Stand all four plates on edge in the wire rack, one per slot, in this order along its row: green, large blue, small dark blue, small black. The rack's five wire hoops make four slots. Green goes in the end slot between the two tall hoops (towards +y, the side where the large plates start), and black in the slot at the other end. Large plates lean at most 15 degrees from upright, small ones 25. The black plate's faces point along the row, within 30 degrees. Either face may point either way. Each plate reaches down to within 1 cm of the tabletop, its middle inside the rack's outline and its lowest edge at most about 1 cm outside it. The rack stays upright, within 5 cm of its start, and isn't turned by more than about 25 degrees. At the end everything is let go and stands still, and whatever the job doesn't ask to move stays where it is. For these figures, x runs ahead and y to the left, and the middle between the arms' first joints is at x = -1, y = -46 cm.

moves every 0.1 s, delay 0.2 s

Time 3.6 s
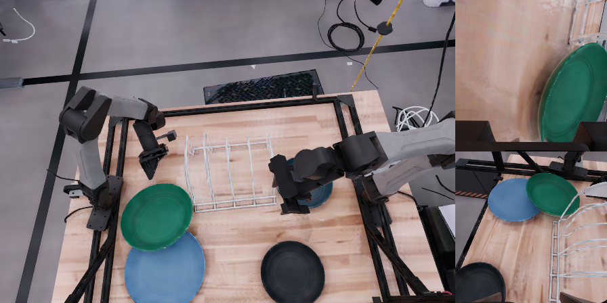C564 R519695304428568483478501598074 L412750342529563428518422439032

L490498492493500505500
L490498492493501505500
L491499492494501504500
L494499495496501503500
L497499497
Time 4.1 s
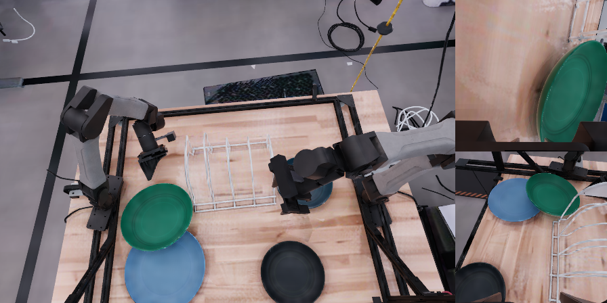C564 R519695304428568483478501598074 L410750341528561426520421442032

L498499498
hold
hold
hold
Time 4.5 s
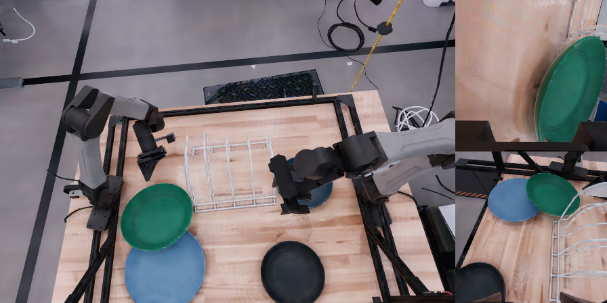C564 R519695304428568483478501598074 L409749340526559424521420444032

L503503491
L505505483
L505505484
L510506484
L515506488504497496500
L516506489504497496500
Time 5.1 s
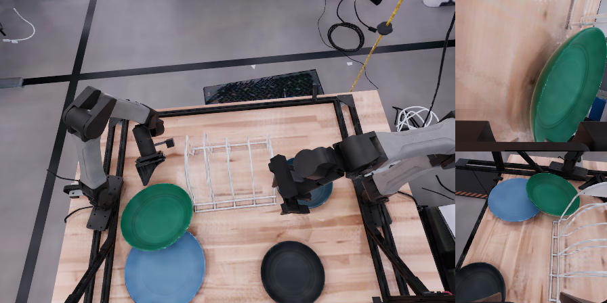C564 R519695304428568483478501598074 L408750336523557421522418447032

L516504491504497495500
L517504494505496495500
L516503494505496495500
L515502495505497495500
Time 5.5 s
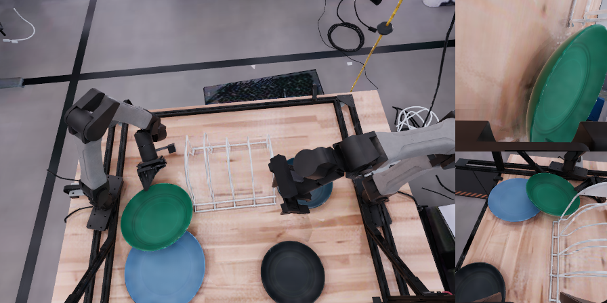C564 R519695304428568483478501598074 L409751331522557421523418448032

L515502496504497495500
L515502495504497495500
L515502494504497495500
L514501495504497495500
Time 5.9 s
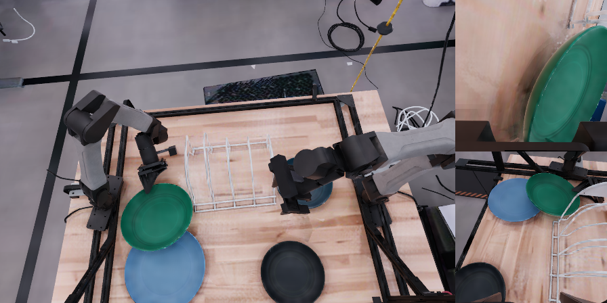C564 R519695304428568483478501598074 L410752329523558421523418447032

L513501499504497495500
L512500501503497495500
L512500501503498495500
L511499501503498495500
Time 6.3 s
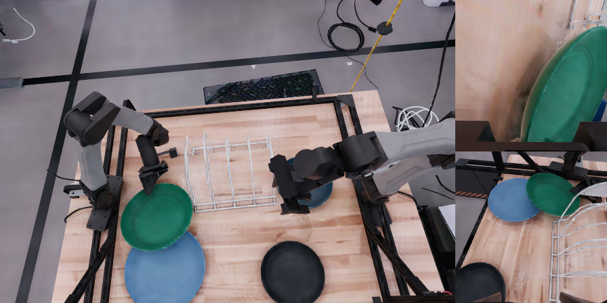C564 R519695304428568483478501598074 L410752328523558422523419447032

L511499501503498496500
L509499501503498496500
L506500500502498497500
L503500500
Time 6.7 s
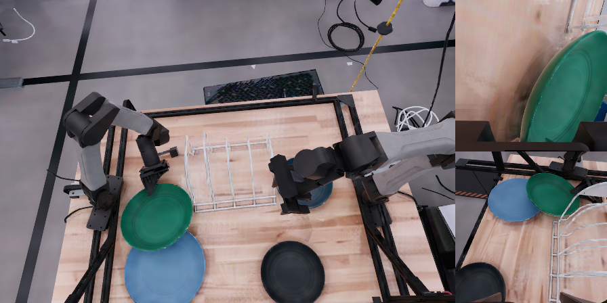C564 R519695304428568483478501598074 L412752328525559423522419445032

hold
hold
hold
hold
